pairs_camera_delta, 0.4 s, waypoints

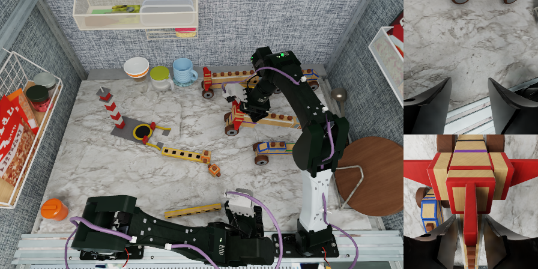R 182 -67 870, -33 49 80, -1 -85 52, 32. L 153 233 745, 42 -48 77, 89 4 -46, 49. Camera 859, -2 -54 -84

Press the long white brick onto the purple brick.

R: position x=-17 y=-7 z=+48 rotation rx=-0.9 ry=-1.4 rz=+0.9 grip=-32 | L: position x=+0 y=+0 z=+0 rotation rx=+0.1 ry=-0.1 rz=-0.1 grip=+1
